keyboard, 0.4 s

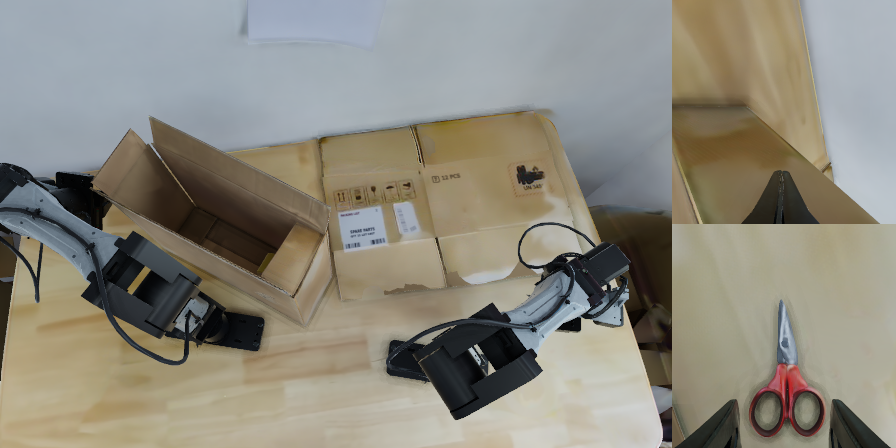R 435 890 161, 37 93 -5, -18 1 -98, 44. L -418 760 350, 19 82 54, 11 -56 82, 0. Camera 970, 0 93 36, 100 0 0

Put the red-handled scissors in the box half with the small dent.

R> d6 f23 w1 x1
